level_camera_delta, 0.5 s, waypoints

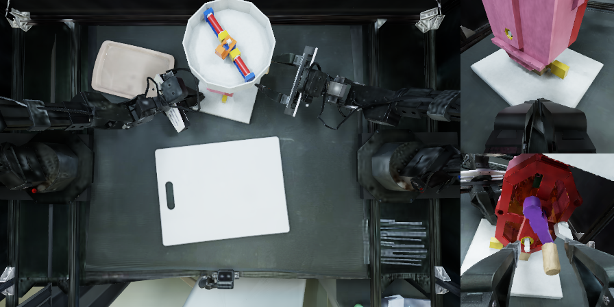R 80 562 208, -93 18 32, 24 -33 91, 50. L -78 673 182, 76 54 37, 44 0 -90, 0. Camera 701, 1 100 3, 100 -1 0

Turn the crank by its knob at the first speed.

R509514509473500506501 L495510499498499503500
